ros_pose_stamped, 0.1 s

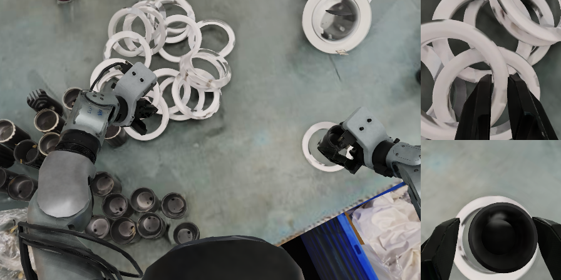R 287 -246 61, 54 43 -72, 62 -78 0, 63. L 395 110 41, 30 -47 -83, -75 -65 10, 12. Camera 115 16 738, 27 -3 -96, -10 -99 0
right_pose: {position: {x: 0.2872, y: -0.2464, z: 0.0606}, orientation: {x: -0.876, y: -0.306, z: -0.352, w: 0.125}}
right_gripper: {position: 0.0634}
left_pose: {position: {x: 0.3948, y: 0.1101, z: 0.0411}, orientation: {x: 0.876, y: -0.385, z: 0.241, w: 0.163}}
left_gripper: {position: 0.0124}

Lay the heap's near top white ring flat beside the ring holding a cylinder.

right_pose: {position: {x: 0.2803, y: -0.2544, z: 0.0936}, orientation: {x: -0.876, y: -0.303, z: -0.353, w: 0.128}}
right_gripper: {position: 0.0664}
left_pose: {position: {x: 0.3930, y: 0.1068, z: 0.0525}, orientation: {x: 0.877, y: -0.383, z: 0.240, w: 0.163}}
left_gripper: {position: 0.0000}
